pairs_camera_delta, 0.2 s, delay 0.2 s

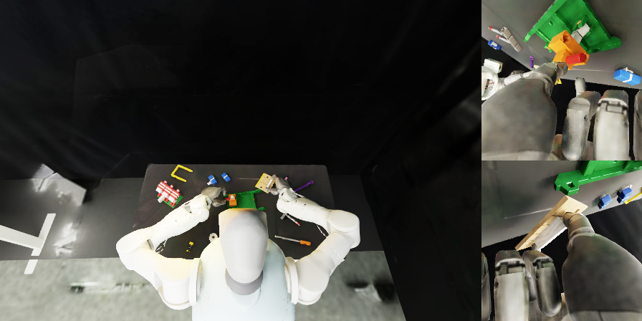R 177 144 1428, -46 13 88, -55 73 -40, 53, tips -43 -64 205, -39 -128 205, -18 -76 102, 2 -77 94, 20 -85 82. L -89 206 1339, 47 39 79, -19 -83 52, 21, tips -44 85 194, -43 113 194, -20 77 100, 0 79 94, 18 86 83. Camera 1366, 1 -54 -84

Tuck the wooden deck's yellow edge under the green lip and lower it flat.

R: position x=-79 y=+25 z=-53 rotation rx=+0.7 ry=-3.6 rz=-29.4 grip=-45 | L: position x=+0 y=+0 z=+0 rotation rx=+0.0 ry=-0.1 rz=-0.1 grip=+2
